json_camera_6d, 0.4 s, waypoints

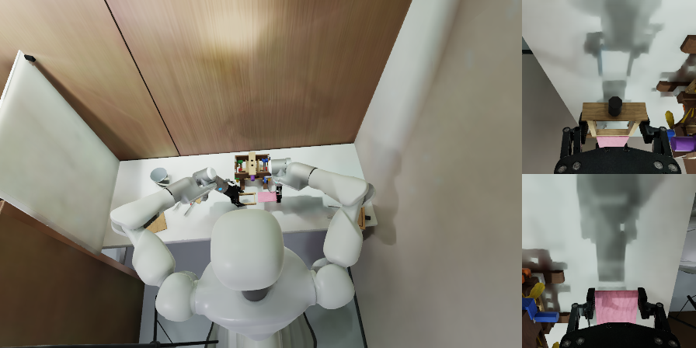R 80 99 1299, 2 52 85, 6 85 -52, 51. L -93 114 1300, 52 42 74, -6 -85 52, 60. Camera 1298, -3 -52 -85
{"right": {"position": [0.080, 0.099, 1.299], "rotation": [0.998, -0.060, 0.016, 0.060, 0.853, -0.519], "gripper": 0.051}, "left": {"position": [-0.093, 0.114, 1.300], "rotation": [-0.849, 0.321, 0.420, -0.064, -0.851, 0.521], "gripper": 0.060}}

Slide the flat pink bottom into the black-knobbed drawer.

{"right": {"position": [0.078, 0.104, 1.308], "rotation": [0.998, -0.057, 0.019, 0.058, 0.850, -0.524], "gripper": 0.010}, "left": {"position": [-0.094, 0.113, 1.300], "rotation": [-0.849, 0.321, 0.419, -0.065, -0.851, 0.520], "gripper": 0.019}}
